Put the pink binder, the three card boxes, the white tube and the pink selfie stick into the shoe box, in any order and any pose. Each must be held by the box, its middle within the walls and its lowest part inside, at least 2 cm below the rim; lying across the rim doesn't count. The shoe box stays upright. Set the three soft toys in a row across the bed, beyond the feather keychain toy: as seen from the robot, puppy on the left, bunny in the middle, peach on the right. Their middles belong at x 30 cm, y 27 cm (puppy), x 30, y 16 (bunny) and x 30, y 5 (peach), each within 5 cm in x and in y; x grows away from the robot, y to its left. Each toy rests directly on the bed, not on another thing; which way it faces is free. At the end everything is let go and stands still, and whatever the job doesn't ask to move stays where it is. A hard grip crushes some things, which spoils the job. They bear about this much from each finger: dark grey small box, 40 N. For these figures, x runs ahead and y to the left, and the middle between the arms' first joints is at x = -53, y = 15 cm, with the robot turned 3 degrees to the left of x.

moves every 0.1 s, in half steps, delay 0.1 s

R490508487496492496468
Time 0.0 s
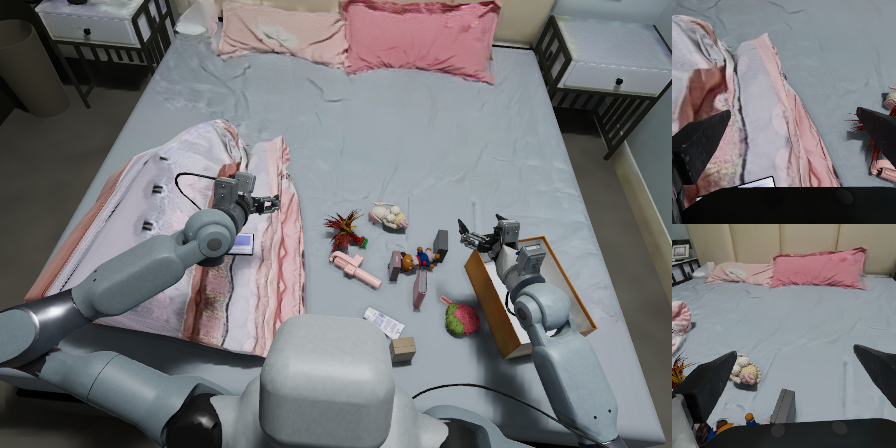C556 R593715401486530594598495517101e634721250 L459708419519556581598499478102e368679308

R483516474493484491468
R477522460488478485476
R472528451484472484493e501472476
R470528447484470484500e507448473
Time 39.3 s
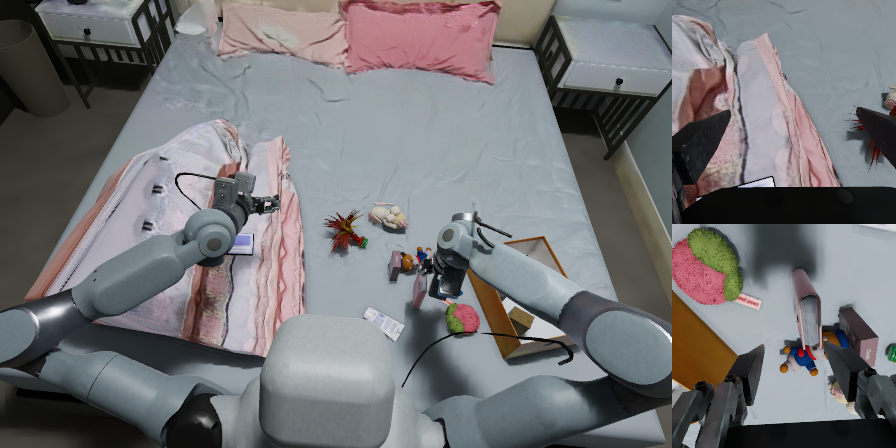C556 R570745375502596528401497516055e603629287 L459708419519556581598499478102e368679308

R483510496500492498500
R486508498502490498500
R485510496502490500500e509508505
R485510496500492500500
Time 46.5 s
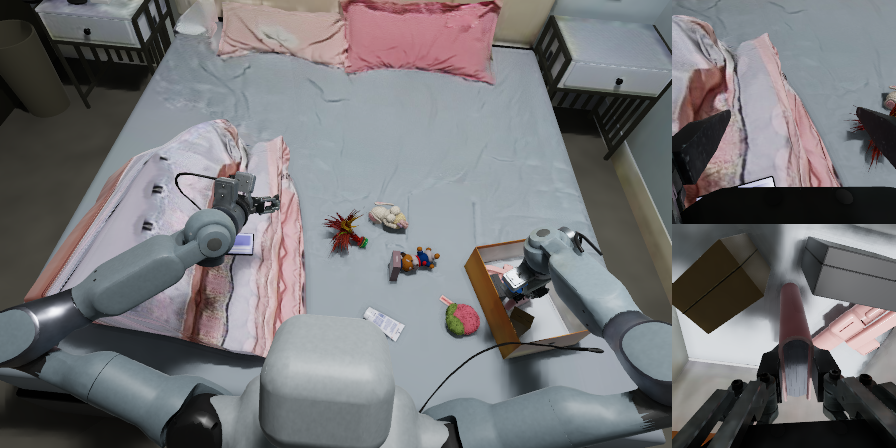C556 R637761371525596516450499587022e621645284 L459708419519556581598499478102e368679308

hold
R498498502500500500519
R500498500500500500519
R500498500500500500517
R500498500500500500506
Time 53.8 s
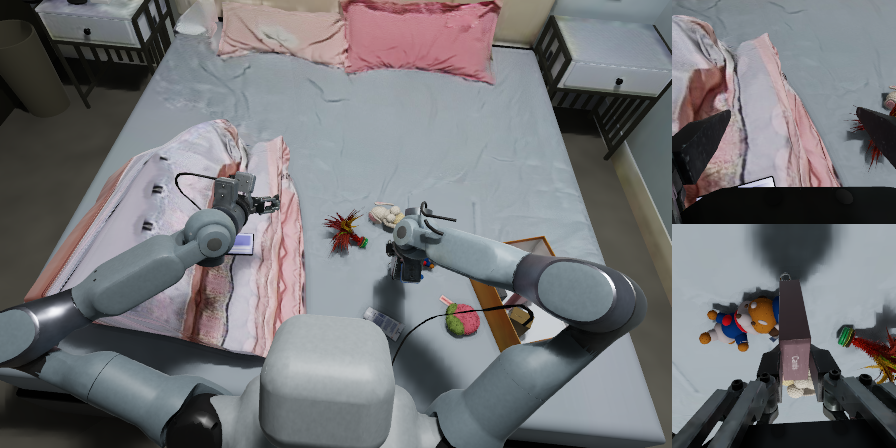C556 R550748396501591541400499503022e595632307 L459708419519556581598499478102e368679308

R557414506502530500490
R581426507504532498490
R587446502502530498490
R573456502500524500490
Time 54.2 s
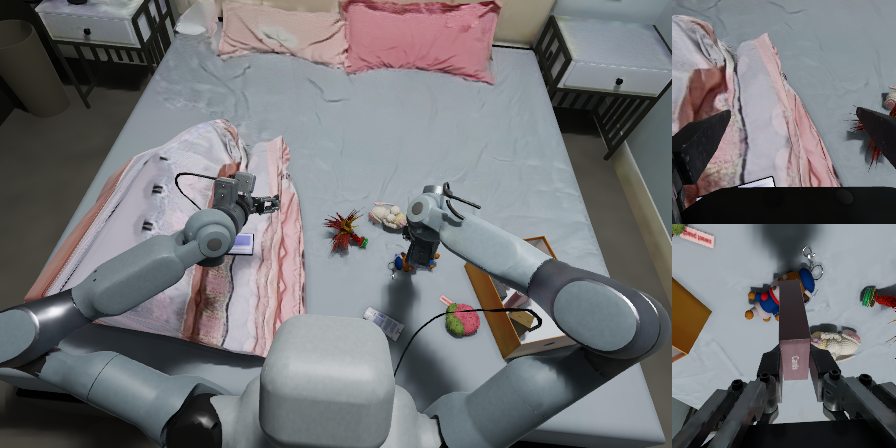C556 R562732396510591541403500524022e596628298 L459708419519556581598499478102e368679308

R566462500500522500490
R569466502502522500490
R569470502502524500490
R570474500500524500490
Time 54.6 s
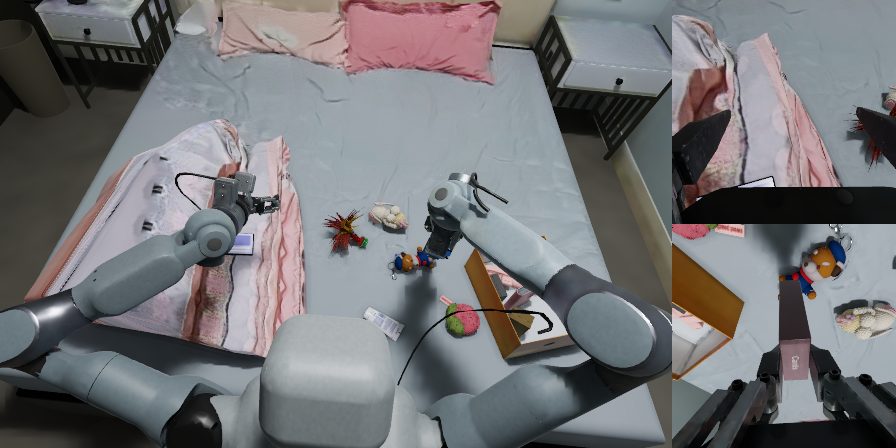C556 R576726395516591539408500539022e598627293 L459708419519556581598499478102e368679308

R573482502500522500490
R577490501502522500490
R576496499500524500490
R574496497500524500490
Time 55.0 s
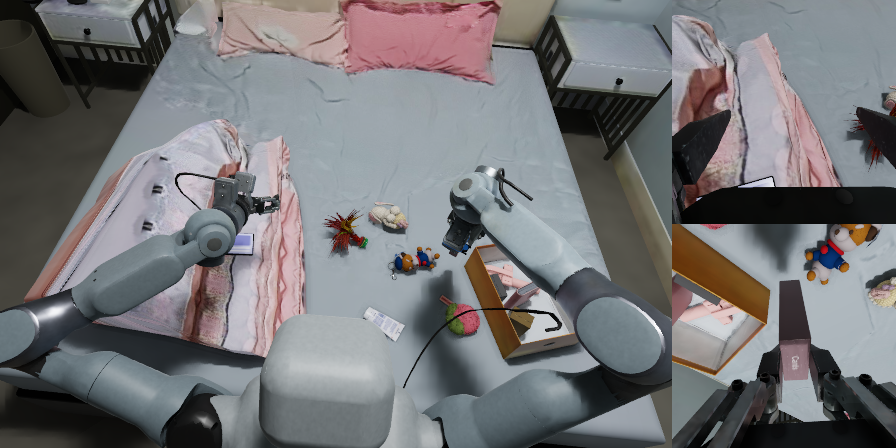C556 R591723395522591536415500553022e600628291 L459708419519556581598499478102e368679308

R576496499500522500490
R574500497500522500490
R574500499500522500490
R574502499500524500490
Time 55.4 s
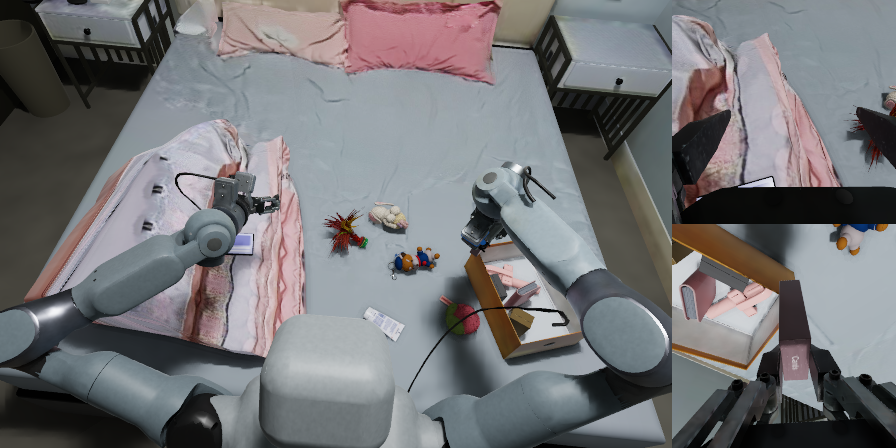C556 R605722395528591532424500565022e602629290 L459708419519556581598499478102e368679308

R576502499500524500490
R574510499500524500490
R574518497500524500490
R572522496500522500490
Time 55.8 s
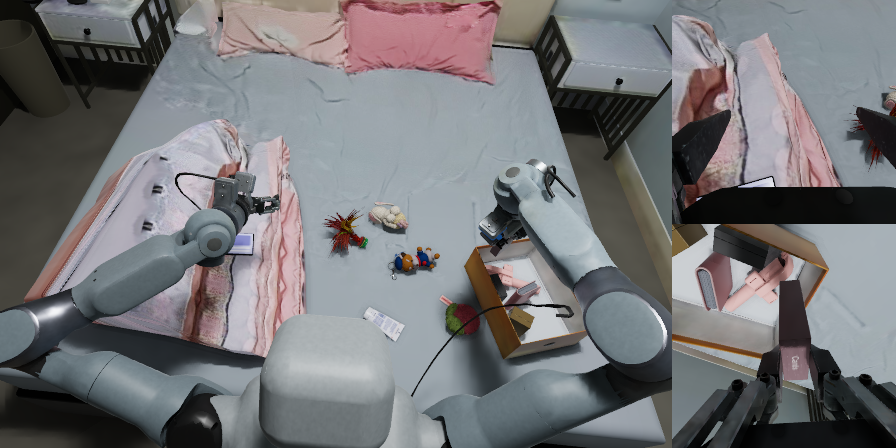C556 R620724395533590528436500577022e604631292 L459708419519556581598499478102e368679308

R570526498500522500490
R570532498500524500490
R568534496498524500490
R566534496498522500490
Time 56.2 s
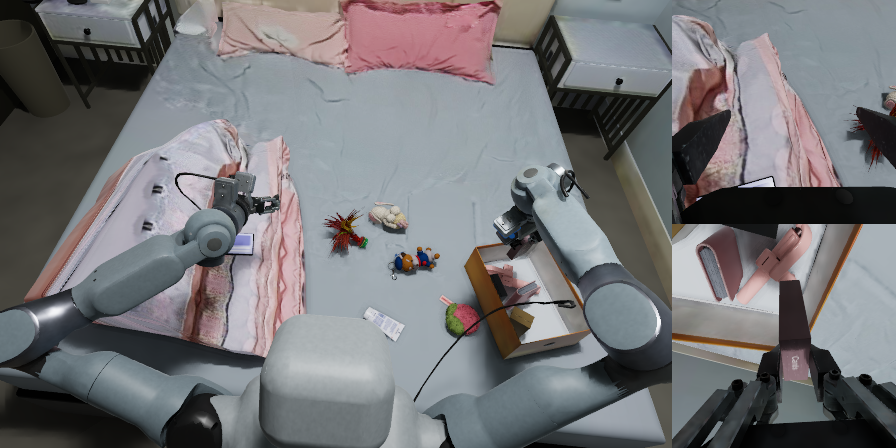C556 R634729394536590522449500586022e607635296 L459708419519556581598499478102e368679308

R566532498500522500490
R560540499500524500490
R554548500500524500490
R538562500500520500490
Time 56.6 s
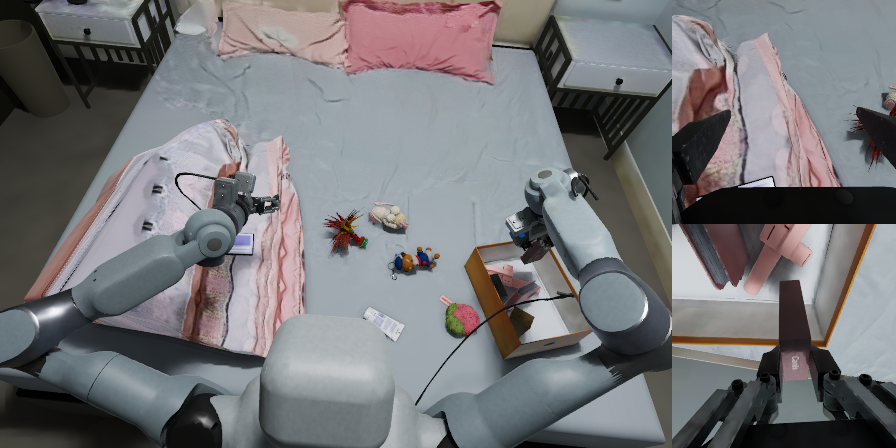C556 R646737394539591516463500593022e608639301 L459708419519556581598499478102e368679308

R524568497500518500490
R508546497500510502490
R502538500
R500538502500502500490
